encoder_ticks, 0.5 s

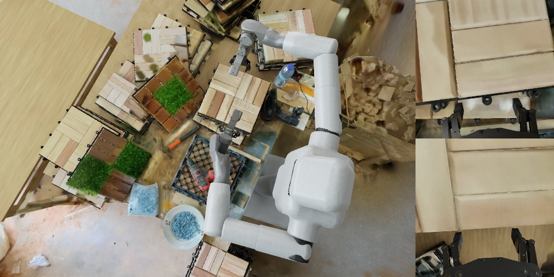R joints 99 74 -125 -66 20 -8 69, 383 -516 121, 1 16 -99, 100 -10 0, 72. L joints -77 4 96 -82 -54 48 -28, 337 -189 119, -7 -48 -87, -99 14 1, 72. Camera 364 106 1470, 5 -16 -99, -96 -29 0
3179,2888,630,1297,2273,1955,2828,72,1169,2096,3142,1115,1430,2597,1727,72

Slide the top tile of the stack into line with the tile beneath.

3177,2891,630,1319,2277,1922,2832,72,1165,2125,3144,1093,1432,2588,1719,72
